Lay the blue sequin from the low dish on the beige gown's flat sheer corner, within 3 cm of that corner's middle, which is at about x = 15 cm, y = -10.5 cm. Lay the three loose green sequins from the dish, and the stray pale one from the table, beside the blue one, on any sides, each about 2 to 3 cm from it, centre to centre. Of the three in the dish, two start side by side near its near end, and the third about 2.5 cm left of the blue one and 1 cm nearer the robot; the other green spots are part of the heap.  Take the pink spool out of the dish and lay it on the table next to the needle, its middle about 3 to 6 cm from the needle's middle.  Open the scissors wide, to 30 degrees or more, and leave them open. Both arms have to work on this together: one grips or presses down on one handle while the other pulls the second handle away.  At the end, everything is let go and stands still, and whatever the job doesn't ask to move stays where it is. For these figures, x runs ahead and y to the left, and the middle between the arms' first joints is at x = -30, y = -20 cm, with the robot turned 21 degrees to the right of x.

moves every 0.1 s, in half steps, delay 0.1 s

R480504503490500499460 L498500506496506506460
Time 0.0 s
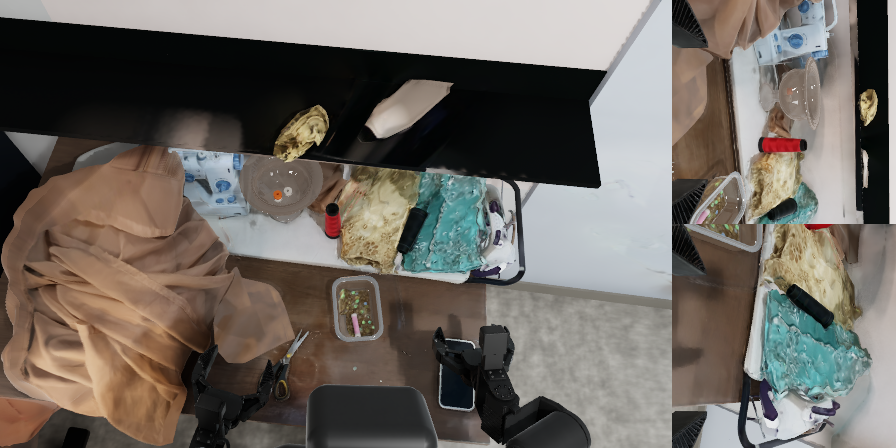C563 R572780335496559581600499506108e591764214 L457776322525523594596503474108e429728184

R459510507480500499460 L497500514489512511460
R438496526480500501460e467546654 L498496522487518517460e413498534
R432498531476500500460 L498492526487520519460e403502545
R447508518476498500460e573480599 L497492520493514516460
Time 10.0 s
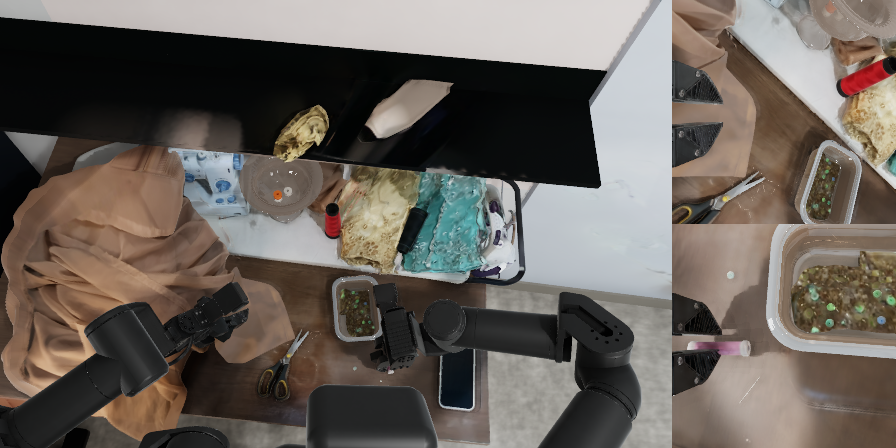C563 R534812319500600500599500516014e608716298 L452777340535580548556523421019e377720254

R500516496
R500514496500500500504
R500512498
R498512498
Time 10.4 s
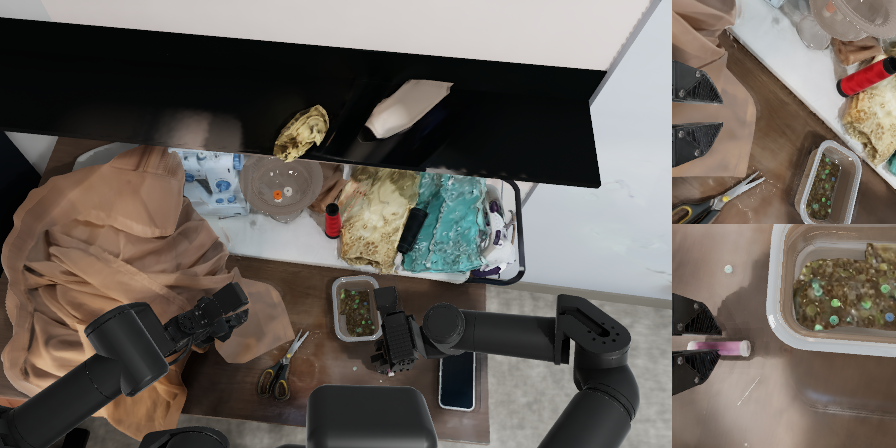C563 R535815318500600500599500516014e608717298 L452777340535580548556523421019e377720254

R498512498500500500490
R498508498
R498502498500500500504
hold
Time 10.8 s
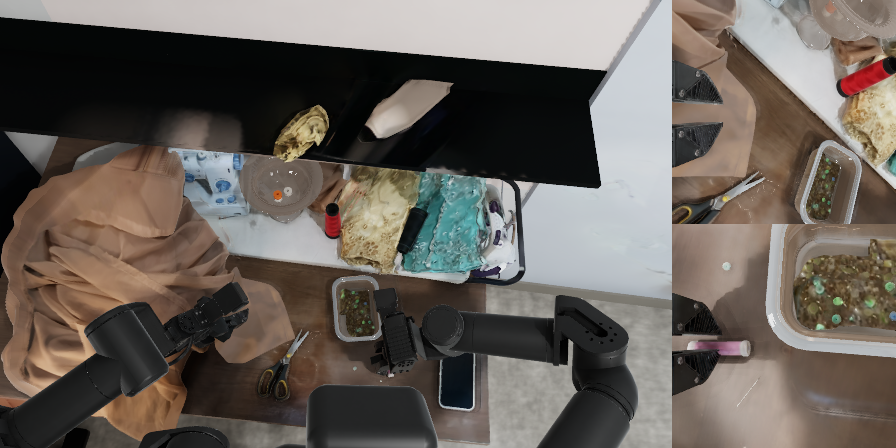C563 R535817318500600500599500516013e607718298 L452777340535580548556523421019e377720254

hold
R498502498500500500514
R498502498500500500511
R498500498500500500509
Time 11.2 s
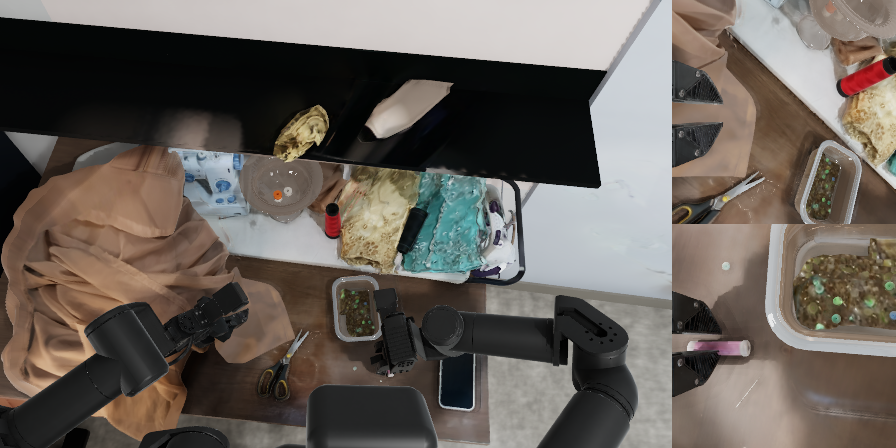C563 R535817318500600500599499516019e607718298 L452777340535580548556523421019e377720254

hold
hold
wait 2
R502480502502496502500 L516506503496504504500
R504460500504492504500 L531510508493506508500
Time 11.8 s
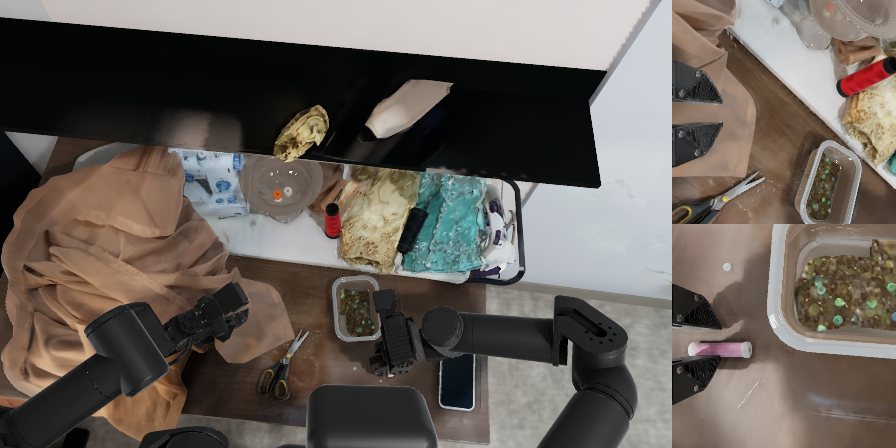C563 R535817318500600500599500516024e608717297 L453778340535581547556522420019e378716256

R506456504509482511500 L543510517491510513500
R506462504513472515500 L549516517489512515500
R514466501513468515500 L545522519489512519500e584328642
R516466501515468515500 L553528514489514519500
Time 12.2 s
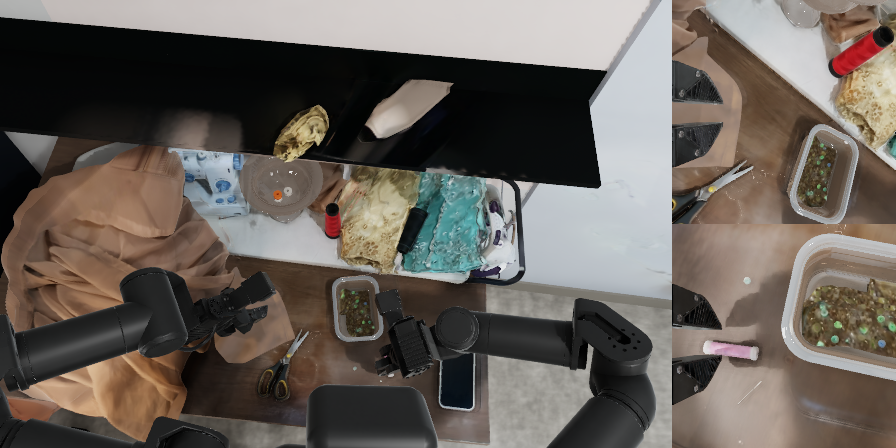C563 R535810317491599506595506532024e614713293 L463779343532586540549521415019e383685279

R520468501515470515500 L559524514489514515500
R522472498515470515500 L561520514489514513500
R526476498515470515500e546492439 L561518514489512513500
R528478496513468515500e545494433 L563518512487512513500
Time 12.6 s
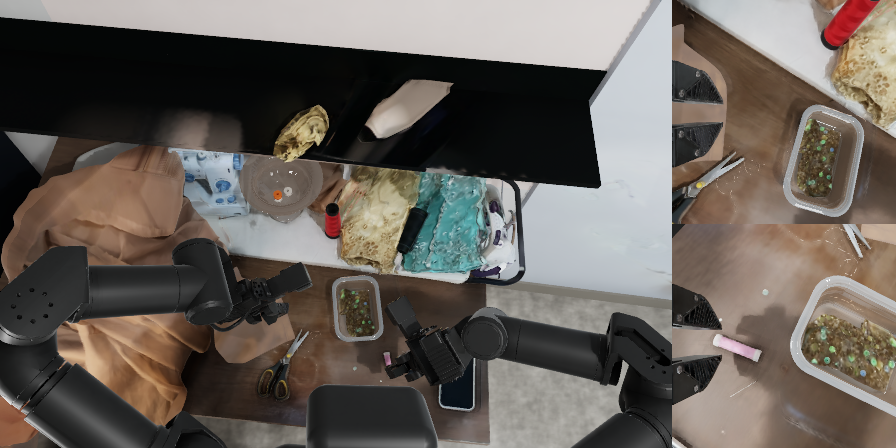C563 R539804317478597513583512554024e622709284 L475783346525592530539519410019e402671300

R530482494513470515500 L565518513487514513500
R533484492513470515500 L563518514487514513500
R533488490513470515500 L563518512487514511500
R533490490513470515500 L561516514489512511500
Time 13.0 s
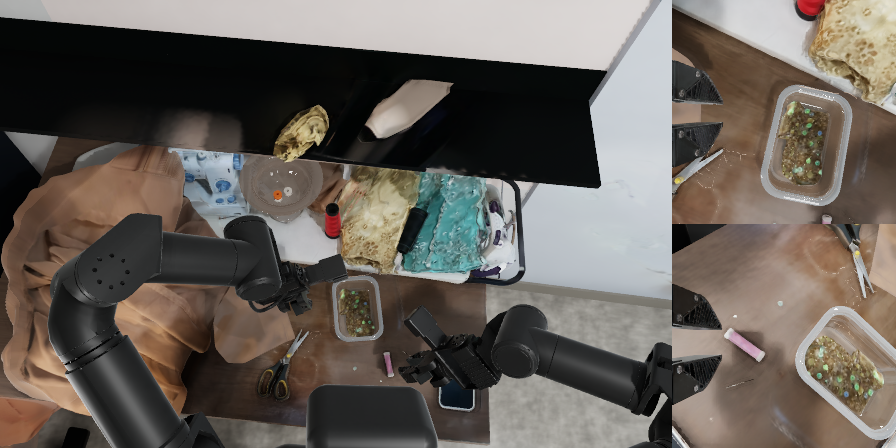C563 R544800316463592515566514574024e631707270 L487787350519596520529514405019e423667312

R533492488513470515500 L561518512489512513500
R535492486513472515500 L563518512487512513500
R535496484511472515500 L563520512487512513500
R535498484511470515500 L561520516489512513500e582544526
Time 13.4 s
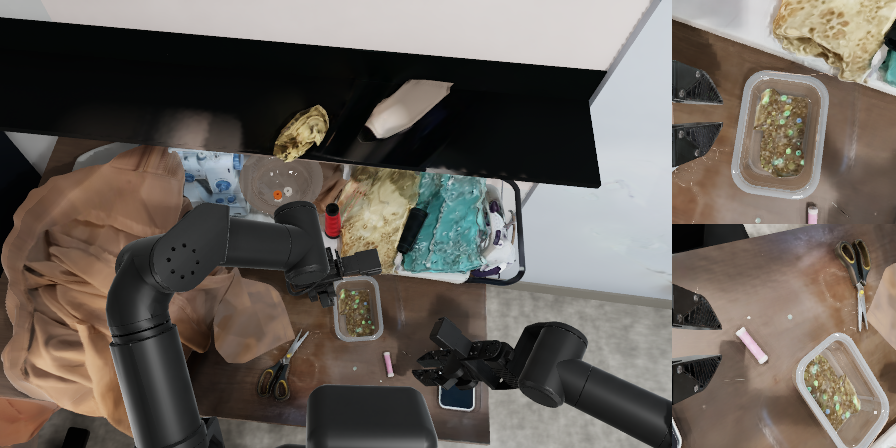C563 R550798315450585515545511589024e636705254 L500790352511599511520509402019e442669319

R537500487511470515500 L559524514487512513500e577556523
R537502487511474515500 L560528508485510509500
R527506492505486508500 L540520503492508505500
R525506492504488506500 L526516504496504506500
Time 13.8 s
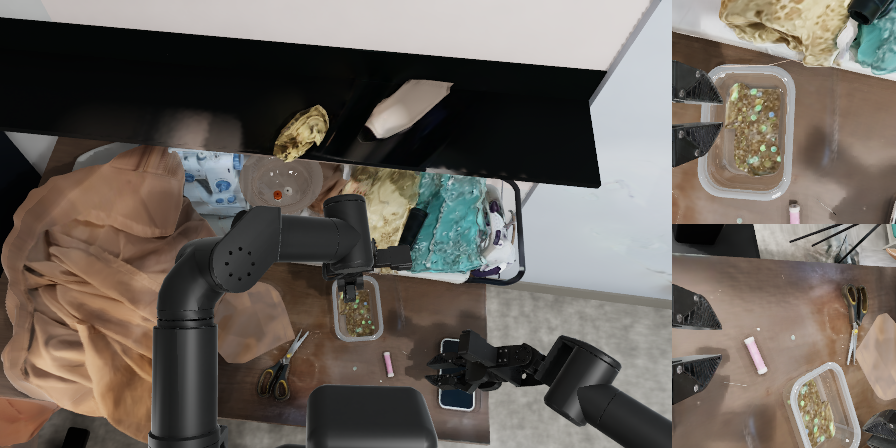C563 R555797313438578510524507597024e637704243 L511795355503600503511503401019e458678323

R518500495505484508500 L524516506496502506500e521546510
R524504496506488506500 L526518504496504504500e513556513
R518504495506490504500 L528518494494502500500
R514504497502494502500 L516510497
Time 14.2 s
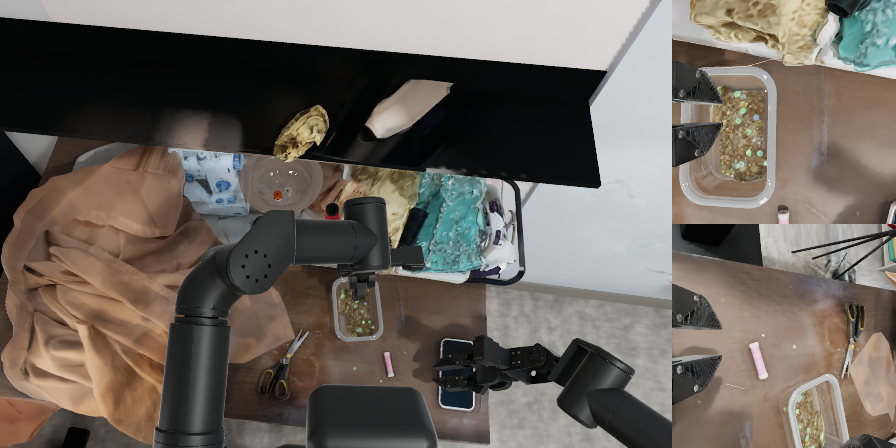C563 R558797312433574507513503599024e637704241 L516798357500600502508502400019e463685324

R512502497500494502500 L514508495
R510500497502494504500 L510508499e500530504
R510502499502494504500 L512508495
R510504497502494502500 L510508495
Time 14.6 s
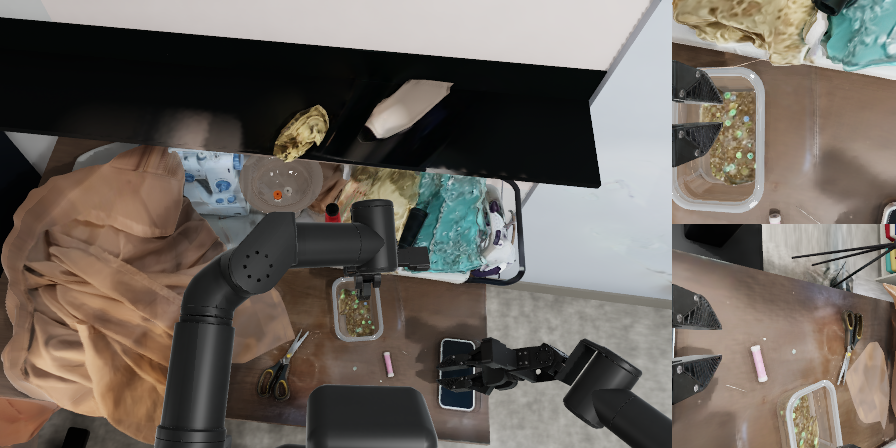C563 R560796311431572505508502600024e637705241 L518799358500600502508502400019e464690325

R508504499502494502500 L508506501
R508502497502496502500 L510508497
R508502499502496500500 L510506495
R506502498 L507504492
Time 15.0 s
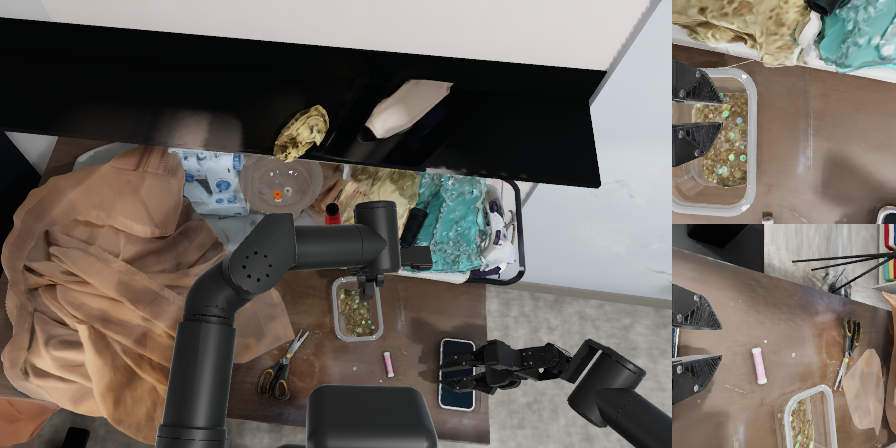C563 R561796311429571503504500600024e637705241 L520801359500600502508502400019e465694325

R504502498 L502500494
L500500496
hold
L500500496
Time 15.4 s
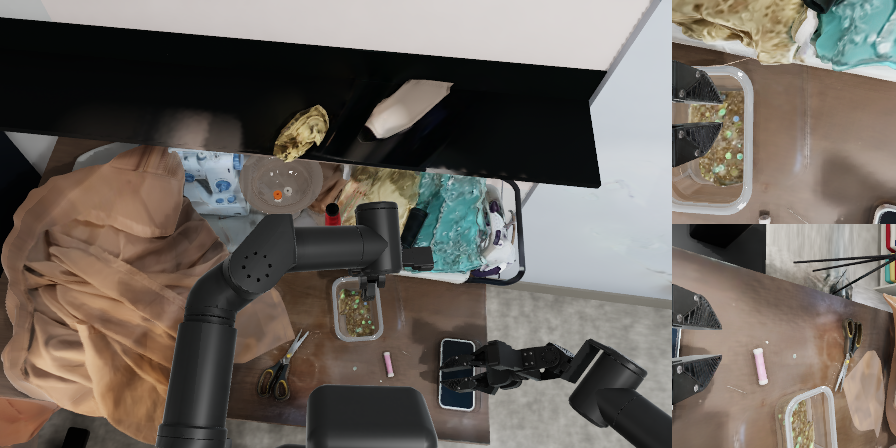C563 R561796311430571503503500600024e637705241 L521801358500600501508501400019e465696325

hold
hold
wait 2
L502524496
L502544494
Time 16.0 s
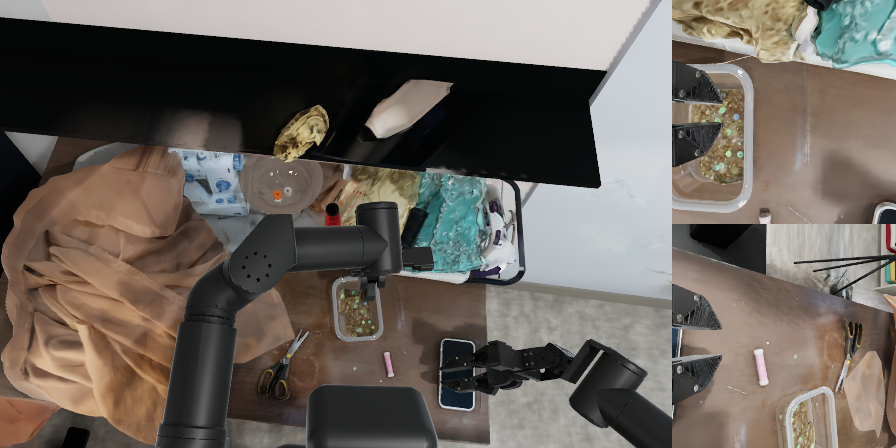C563 R561797311430571503504500600024e637705241 L521802358500600501508501400019e465697325

L503542490
L502532498
L502530502
L500530500
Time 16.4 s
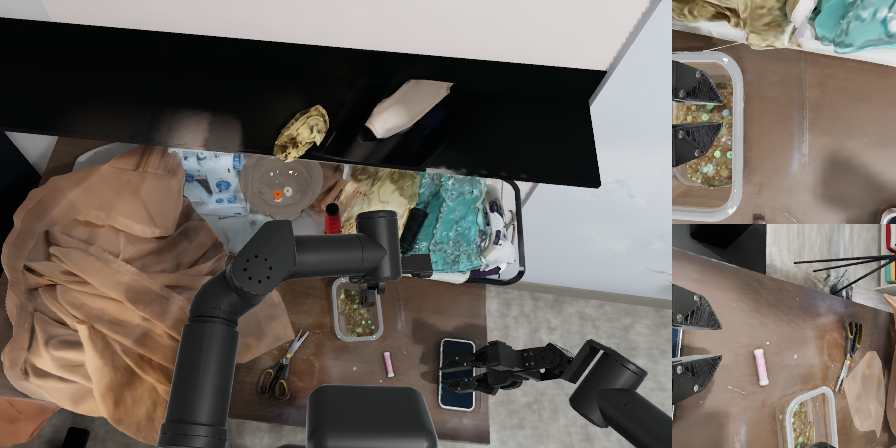C563 R561797311430571503504500600024e637705241 L521809357500600500508500400019e465703325

L500524502
L502520502
L502512502
L502510498
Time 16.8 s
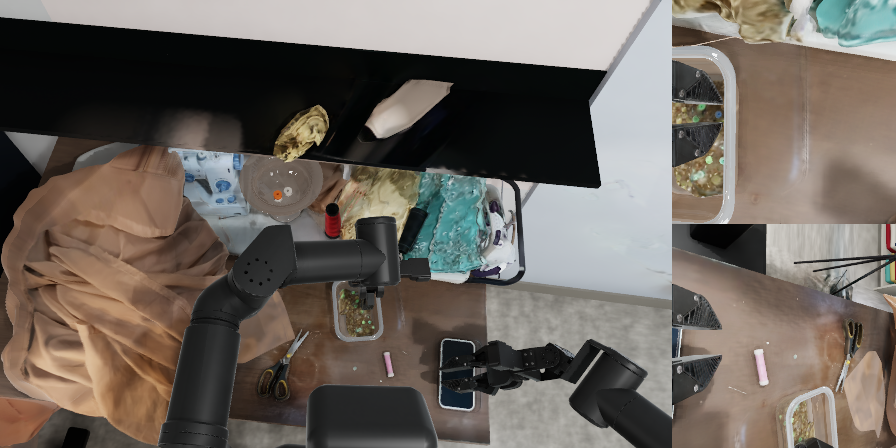C563 R561797311430571503504500600024e637705241 L521813357500600500508500400019e465708325

L500512500
L500516498
L500516498
L500510496
